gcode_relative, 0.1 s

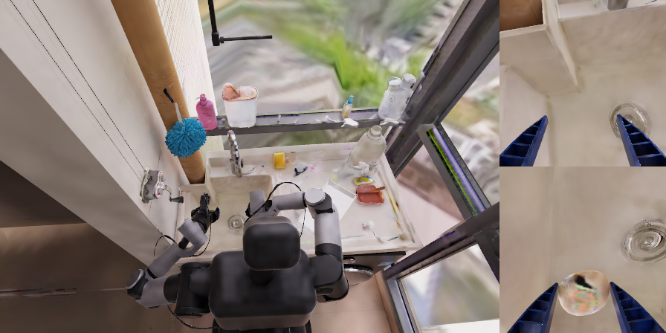R 421 -16 -19, 29 -3 -96, -19 98 -9, 55. L 421 232 61, 73 -11 -68, -16 -99 -1, 73. Camera -173 19 1293, 56 0 -83, -5 -100 -3

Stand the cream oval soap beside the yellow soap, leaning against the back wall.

T1 G91 G1 X-3.2 Y-9.2 Z17.4 A0.0 B-0.2 C0.1 S14.2
T2 G91 G1 X0.0 Y0.0 Z0.0 A0.0 B0.0 C0.0 S74.3
